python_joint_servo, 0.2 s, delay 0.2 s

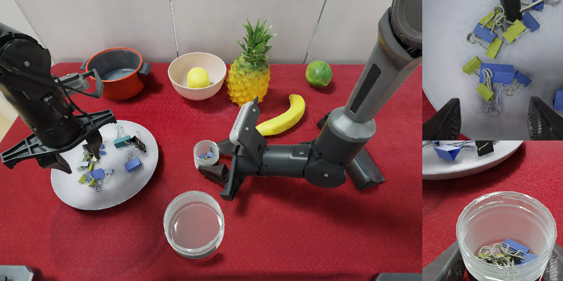R joints 29 131 -34 -41 -64 -3, 266 -8 26, 30 85 -44, 94 -34 -1, 51. L joints -22 93 -41 5 42 -64, 225 225 85, 3 8 -100, 60 -80 -5, 45. Camera -2 -22 458, 59 2 -81, 2 -100 -1
right.servo_j([0.506, 2.281, -0.592, -0.722, -1.121, -0.049])
right.gripper.move(0.051)
left.servo_j([-0.385, 1.626, -0.717, 0.095, 0.738, -1.123])
left.gripper.move(0.045)

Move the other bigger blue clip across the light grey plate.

right.gripper.move(0.047)
left.servo_j([-0.389, 1.693, -0.701, 0.098, 0.663, -1.124])
